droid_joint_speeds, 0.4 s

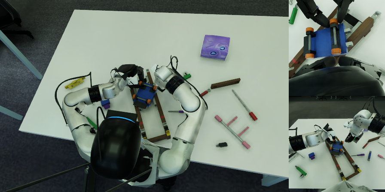R joints -99 -31 82 25 100 81 -35, 334 -32 92, -14 61 -78, 88 -28 -38, 5, tips -26 82 124, -26 94 120, -56 44 53. L joints -76 54 -75 -13 -35 53 10, 351 65 80, -7 -49 -87, 97 -25 6, 19, tips 22 70 121, 27 100 123, 53 40 49. Camera -98 -164 902, 42 21 -88, 20 -97 -14

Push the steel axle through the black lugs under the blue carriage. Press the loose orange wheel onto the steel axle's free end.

[0.09, -0.04, -0.01, -0.10, 0.11, -0.06, -0.19, 0.99, 0.000, 0.000, 0.000, 0.000, 0.000, 0.000, 0.000, 0.000, 0.000, 0.00, 0.00, 0.00, 0.00, 0.00, 0.00, 0.00, 1.00, 0.000, 0.000, 0.000, 0.000, 0.000, 0.000, 0.000, 0.000, 0.000]
